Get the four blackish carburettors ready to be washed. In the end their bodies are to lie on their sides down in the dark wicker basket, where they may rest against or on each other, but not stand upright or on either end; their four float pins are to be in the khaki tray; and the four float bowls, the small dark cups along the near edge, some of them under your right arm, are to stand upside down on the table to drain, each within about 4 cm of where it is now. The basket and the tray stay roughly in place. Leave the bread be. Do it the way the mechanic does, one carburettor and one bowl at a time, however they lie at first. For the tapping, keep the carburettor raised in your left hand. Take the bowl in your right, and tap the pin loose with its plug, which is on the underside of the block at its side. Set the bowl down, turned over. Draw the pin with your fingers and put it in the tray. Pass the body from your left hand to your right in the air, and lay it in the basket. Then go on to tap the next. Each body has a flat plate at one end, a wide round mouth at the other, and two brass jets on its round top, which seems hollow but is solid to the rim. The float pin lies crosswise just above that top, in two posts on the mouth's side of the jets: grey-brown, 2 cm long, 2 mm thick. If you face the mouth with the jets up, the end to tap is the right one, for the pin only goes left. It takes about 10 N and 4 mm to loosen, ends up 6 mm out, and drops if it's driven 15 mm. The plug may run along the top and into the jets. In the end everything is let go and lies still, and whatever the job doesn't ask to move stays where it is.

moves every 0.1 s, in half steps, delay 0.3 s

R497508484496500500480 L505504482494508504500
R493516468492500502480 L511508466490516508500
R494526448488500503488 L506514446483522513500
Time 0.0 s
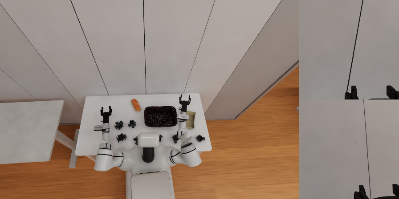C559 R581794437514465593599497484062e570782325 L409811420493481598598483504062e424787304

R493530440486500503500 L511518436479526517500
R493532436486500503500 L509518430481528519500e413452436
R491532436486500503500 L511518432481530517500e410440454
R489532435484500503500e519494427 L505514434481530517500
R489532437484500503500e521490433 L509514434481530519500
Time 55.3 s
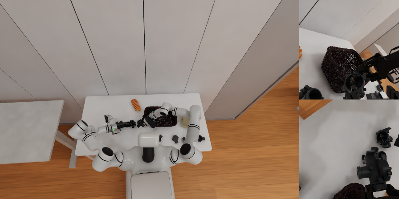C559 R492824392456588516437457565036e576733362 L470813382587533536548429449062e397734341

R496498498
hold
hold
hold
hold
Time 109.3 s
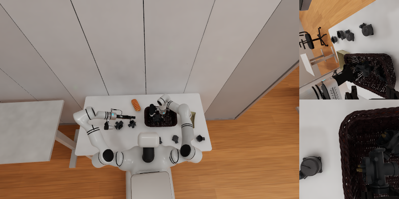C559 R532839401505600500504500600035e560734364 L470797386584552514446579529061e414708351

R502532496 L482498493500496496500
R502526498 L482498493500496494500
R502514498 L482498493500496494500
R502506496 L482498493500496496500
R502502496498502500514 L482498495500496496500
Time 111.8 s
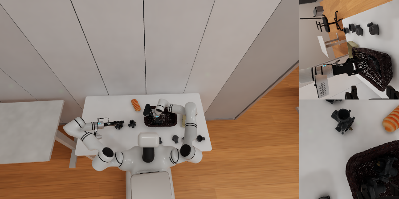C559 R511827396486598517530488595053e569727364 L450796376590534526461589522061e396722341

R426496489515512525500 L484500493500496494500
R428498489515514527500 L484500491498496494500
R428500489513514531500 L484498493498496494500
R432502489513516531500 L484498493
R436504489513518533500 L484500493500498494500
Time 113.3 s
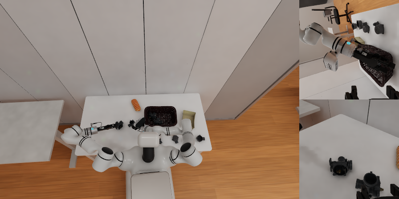C559 R470832387446568550568500573053e567765350 L440796370592523532470594518061e390733333

R495504518 L496498500
R493504518 L498498500500500496500
R493500516 L498498500
R497494516
R497490514
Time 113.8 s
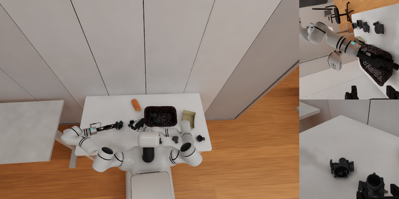C559 R468835388445567551569501573053e565767348 L439796370592522532471594518061e390734333

R499490514
R499490514
R499490516
R502494510
R502496506
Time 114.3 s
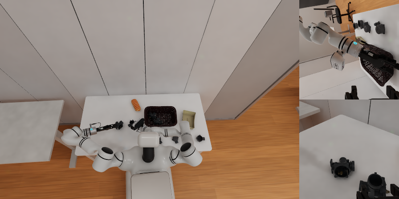C559 R467836389445566551569501573053e564768348 L438796369592521532472594518061e389735332

hold
hold
hold
hold
R492510508
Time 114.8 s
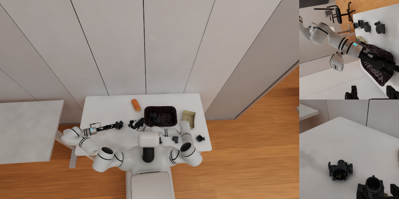C559 R467835390445566552570501572053e564768348 L438795369592521532472594518061e390735332

R483520515
R485514511
R486510509
R483512511
R486514509
R486510507
R488508507e485490511
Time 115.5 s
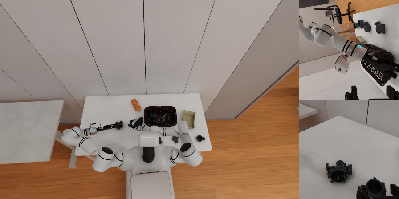C559 R465839393446566552570501571053e561769347 L438795369592521532472594518061e390735332

R488508505e485488511
R490508508
R490508508
R492506504
R494502500500498502460
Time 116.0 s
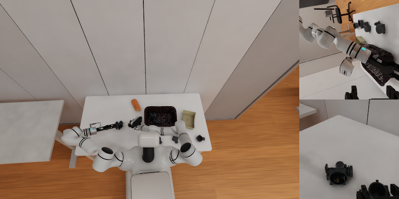C559 R462841396446566552570501571053e557768348 L438795369592521532472594518061e390735332

R496500500500500502460
R500500500500500500460
R502502500500500500463
R502502500500500500463
R502502500500500500463e498494506
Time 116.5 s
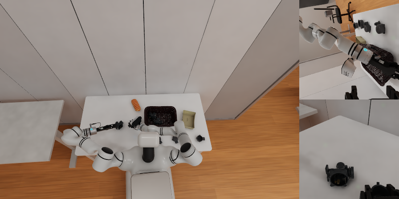C559 R461842396445565552569501572038e556768348 L438795369592521532472594518061e390735332

Re498494506
hold
hold
hold
R502492500
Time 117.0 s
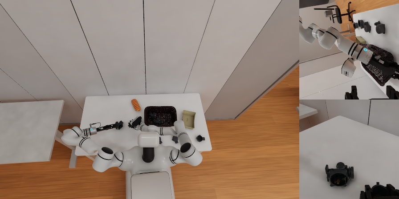C559 R461842396445565552569501572038e556767349 L438795369592521532472594518061e390735332

R500484500
R496478502
R490472500
R502460496494500510490
R512450493487502517490
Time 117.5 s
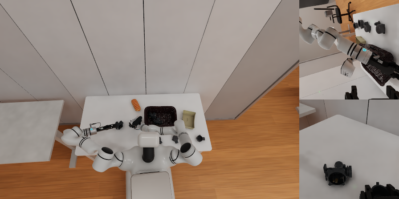C559 R462842396446566552570501571037e557766350 L438795369592521532472594518061e390735332

R524442495483506523490
R528440491479506527490
R524442493481506525490
R522448493483504521490
R508466494460530534490
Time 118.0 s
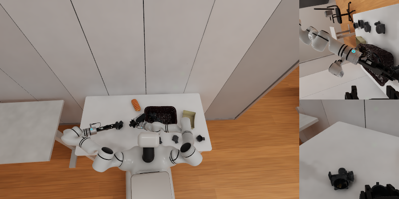C559 R466832395439564547571518568037e567763352 L438795369592521532472594518061e390735332

R500482500438556545490
R494494496430562547490
R492494494430564547490
R492494496430564547490
R490492494430564549490
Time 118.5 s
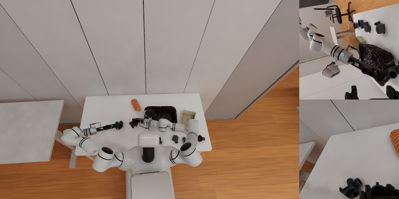C559 R471824394434561543574560530037e577764347 L438795369592521532472594518061e390735332

R490490496430564549490
R492492496430564547490
R490490498430564547490 L516506505
R488488497430564549490 L530512511
R506482492454536536490 L545516516
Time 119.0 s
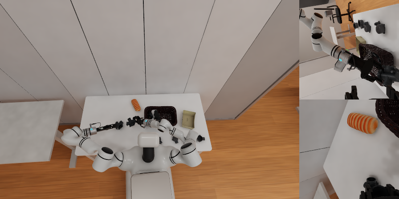C559 R471825394434562543534575444037e573777334 L438795369592521532472594518061e390735332

R527478489479510523490e554486504 L553518518
R546472494483506519466e581472516 L557518519
R554468494481504521466 L557518521
R554464490477506523466 L557520521
R554468492477506521490 L555518518e510504510
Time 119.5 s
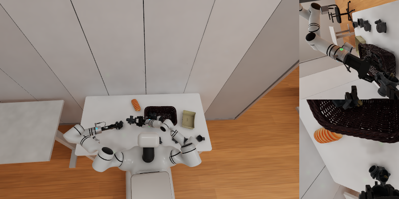C559 R474823391430560538489544411035e573781325 L448799373592521533472594518061e392735336

R532476497487504513490 L536510510e502502502
R522484501492504510490 L528510505
R518482499492502510490 L528514507
R520484501492504508490 L530510509
R516486501494502506490 L524508507
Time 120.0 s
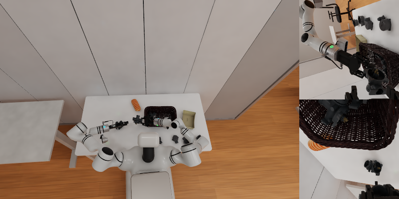C559 R486818388422555530481526405035e587776324 L459803377592521533472594519061e395736339

R506488498496500506490 L516504505
R502492504 L514502503
R500496504 L514504505
R498494504 L516504505
R498492504 L514506505
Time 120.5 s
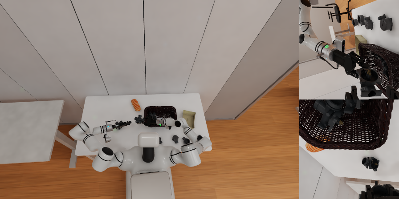C559 R490816387420553527479519404035e590774323 L465806379592521532472594518061e397738341

R498492504 L514504505
R496492502 L512504503
R496494502 L508500502
L504500500
hold
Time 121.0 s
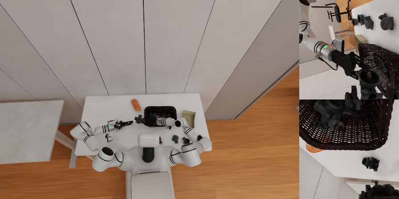C559 R490816387419552528479518404035e590774323 L468807380592521532472594518061e399739342

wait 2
L508510504502502494500
L516518509505506486500
L530524509505506484500
L538520510505506488500
L528512507502504492500
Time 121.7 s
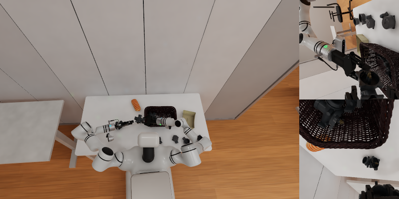C559 R490815388419552528479519404035e590774323 L469808381593518532475595520061e400742342

L522506507
L524504505
L524502507
L520502505
L514502505
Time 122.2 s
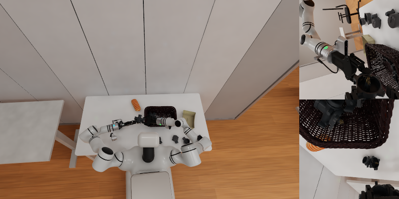C559 R490815388419552528479519404035e590774323 L476811384595510529483596523061e406755341

L514500503
L514500505
L516500505
L512502503
L506500500500500500460
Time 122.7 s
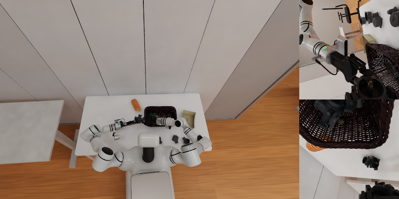C559 R490815388419552528479519404035e590774323 L480812385595510529483596523061e408755342

L502500500500500500460
L500500500500500500460
L500500500500500500460
L500500500500500500460
hold
